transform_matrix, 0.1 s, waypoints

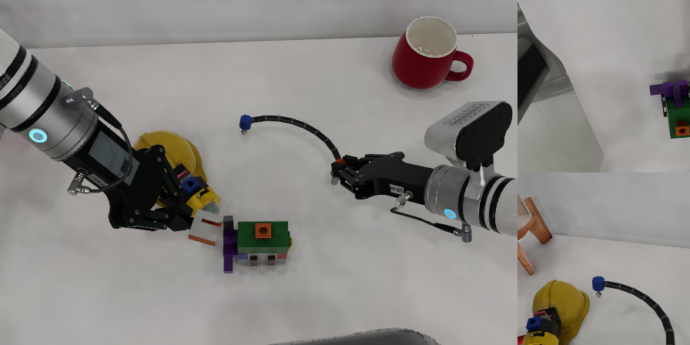R 406 -132 109, 56 57 -59, 50 -81 -31, 15. L 313 77 237, -31 -54 -78, 93 -36 -13, 9. Camera 98 21 775, 43 -5 -90, -12 -99 0
right matrix: 0.657 0.502 0.562 0.406 0.126 -0.809 0.574 -0.132 0.743 -0.306 -0.595 0.109; gripper: 0.015
left matrix: 0.210 0.926 -0.314 0.313 0.766 -0.355 -0.536 0.077 -0.608 -0.128 -0.784 0.237; gripper: 0.009

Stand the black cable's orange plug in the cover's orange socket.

right matrix: 0.521 0.632 0.574 0.374 0.250 -0.756 0.605 -0.081 0.816 -0.172 -0.552 0.133; gripper: 0.000
left matrix: 0.202 0.929 -0.310 0.313 0.765 -0.348 -0.543 0.077 -0.612 -0.128 -0.780 0.237; gripper: 0.000
